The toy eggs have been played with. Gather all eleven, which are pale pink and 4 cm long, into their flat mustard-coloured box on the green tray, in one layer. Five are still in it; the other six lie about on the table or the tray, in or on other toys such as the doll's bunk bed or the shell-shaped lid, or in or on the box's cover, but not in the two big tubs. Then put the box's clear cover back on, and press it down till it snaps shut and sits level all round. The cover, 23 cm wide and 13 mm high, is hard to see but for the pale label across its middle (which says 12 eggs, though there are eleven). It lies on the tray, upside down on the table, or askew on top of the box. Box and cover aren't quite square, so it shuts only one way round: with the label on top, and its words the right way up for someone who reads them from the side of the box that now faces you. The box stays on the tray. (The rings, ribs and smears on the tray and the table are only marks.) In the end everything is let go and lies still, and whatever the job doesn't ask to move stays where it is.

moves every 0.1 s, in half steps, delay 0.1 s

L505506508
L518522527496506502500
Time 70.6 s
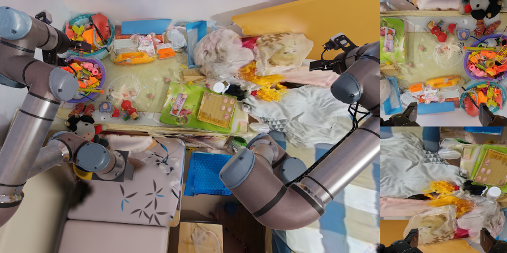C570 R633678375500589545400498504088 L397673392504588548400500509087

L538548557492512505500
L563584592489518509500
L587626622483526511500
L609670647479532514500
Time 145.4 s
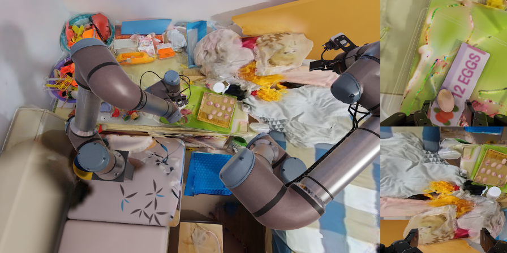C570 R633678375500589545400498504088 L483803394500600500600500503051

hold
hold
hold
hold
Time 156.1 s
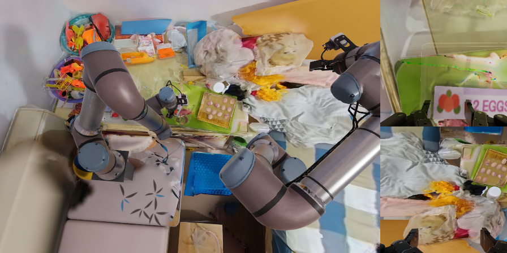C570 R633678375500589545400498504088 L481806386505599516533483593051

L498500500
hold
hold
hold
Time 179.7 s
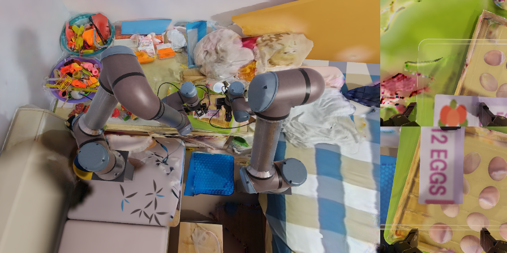C570 R564809382500600499503501600088 L518807383517599500599483502087

R530496494500518500500 L540496523500520498500
R532496494502520502500 L542496527500520498500
R532496494502520502500 L544496527500520498500
R530496494502520502500 L542496525500520498500
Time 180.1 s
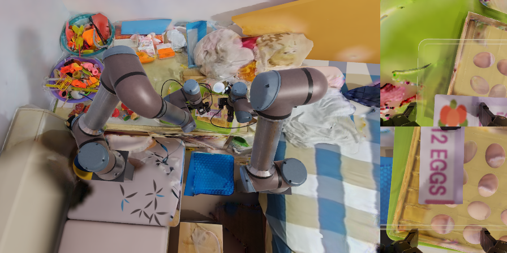C570 R568809382501600499510501600088 L521807385517599499598483495087

R524496494500516502500 L536498522500516498500
R520496497500514502500 L533498520500516498500
R518496499500512502500 L529498518500514498500
R516496499500512500500 L529498518500512500500
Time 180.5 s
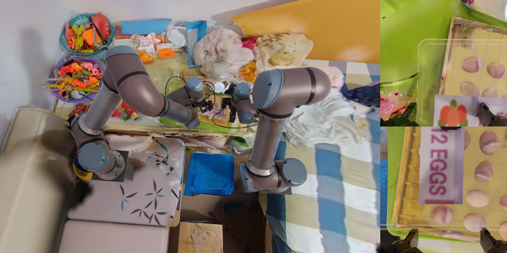C570 R572809381500600499518501598088 L526807388517599497598483487087

R514496501500512500500 L527498518500512500500
R512496501502510500500 L525498516500510500500
R512496501502510500500 L525496514500510498500
R510496501502508502500 L523496512500510498500
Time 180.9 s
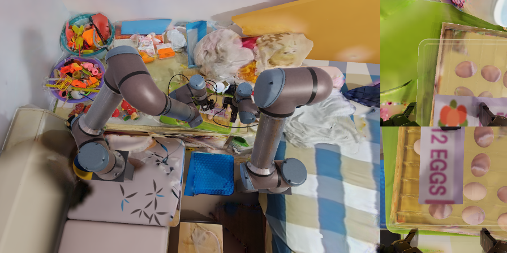C570 R574809381501600499522501597088 L528807390516599497597484483087

R510496501502508502500 L521496511500508498500
R508496501500506502500 L521496511500508498500
R506496502500506502500 L519498509500506498500
R504496500 L517498507500506498500
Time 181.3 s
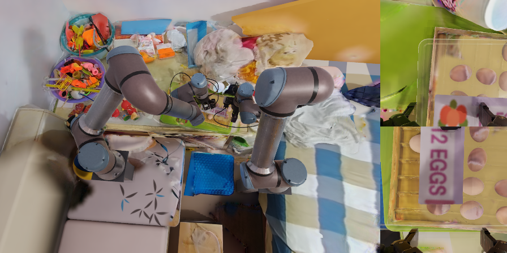C570 R575809381501600499525500597088 L530807392516599496596483480087

R504496500500504502500 L517498507
R502496500500504502500 L514498505
R502496500 L514496505500504498500
R502496500502504500500 L512496505
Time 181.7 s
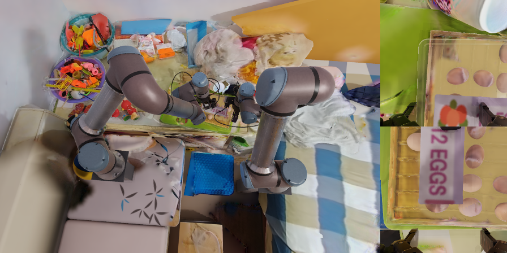C570 R576809381500600499527501596088 L531807393516599496596483478087

L512496505500506498500
R502496500502504500500 L512496505
R502496500 L512496505
R502496500 L512498503
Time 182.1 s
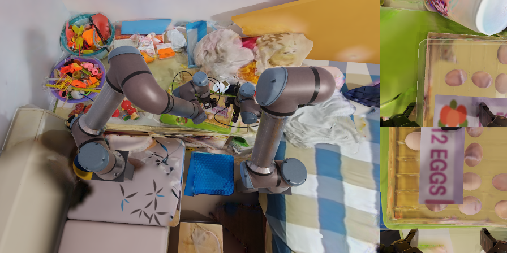C570 R577809381501600500529500596088 L532807393517599496596483476087

R502496500500504502500 L512498503500504500500
R502496502 L512498503
R502496502 L512498503
R502496500 L512498503500504498500
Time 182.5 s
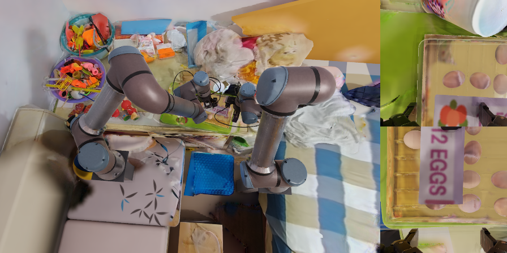C570 R578809381501600499530500595088 L533807394516599495595483475087

R500496502500502502500 L510498503
L508498503
R498496500 L508496501
R496496500 L506496500
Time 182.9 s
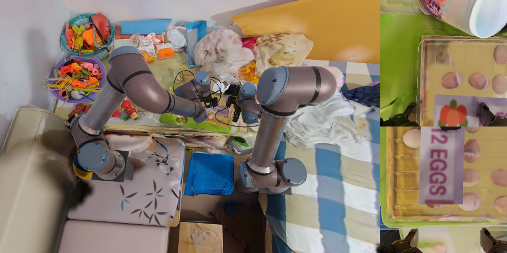C570 R578809381500600499531501595088 L533807394516599495595483474087

R496496500 L506496500
R496496500 L506498500
R496496500 L506498500
R496496500 L506498500
R496496500 L506498500
R498498504 L506498504
R500500506 L509500507
R501502510502502500500 L511502509
R501504512 L511502511500502500500
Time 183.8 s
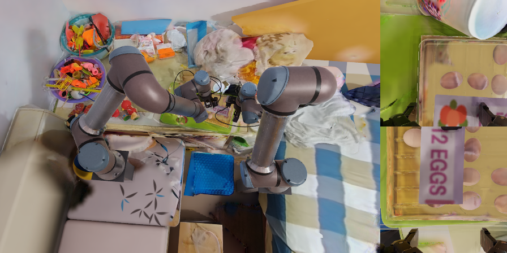C570 R578809381500600499531501595088 L534807395517598495595483474087

R501504510 L511502509
R501504510 L511502509
R501502510 L509502509
R501502512 L509502509
